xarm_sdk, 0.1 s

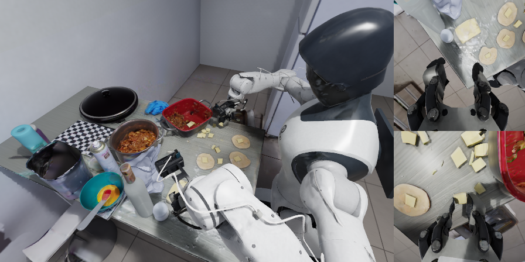R 409 -194 314, 22 37 -91, 85 -52 -1, 24. L 383 384 528, 42 -27 -87, -55 -84 -1, 50. Camera 265 591 1045, 25 -65 -71, -93 -36 0
right.set_servo_cartesian([409.1, -193.8, 313.9, -179.5, -25.1, 58.2])
right.set_gripper_position(171)
left.set_servo_cartesian([383.3, 383.8, 527.7, -179.6, -29.6, -33.4])
left.set_gripper_position(357)

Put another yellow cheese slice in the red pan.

right.set_servo_cartesian([409.4, -195.0, 318.8, -179.8, -25.2, 58.4])
right.set_gripper_position(0)
